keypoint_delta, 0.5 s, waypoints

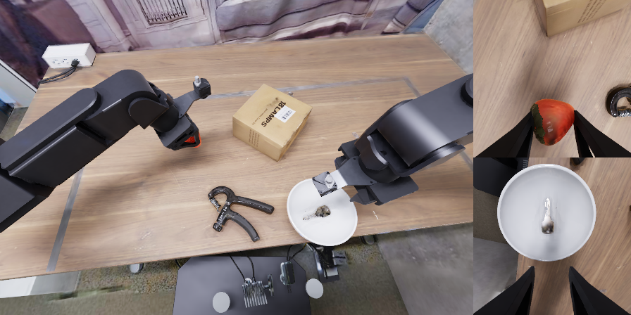R 211 367 142, 0 100 -1, -33 1 94, 37. L -104 400 282, 33 92 20, 55 -2 -83, 42. Base. Camera 501, 0 87 49, 100 0 0

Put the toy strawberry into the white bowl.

R504492505503502500501500508 L523483490497497514514497490 B500500500
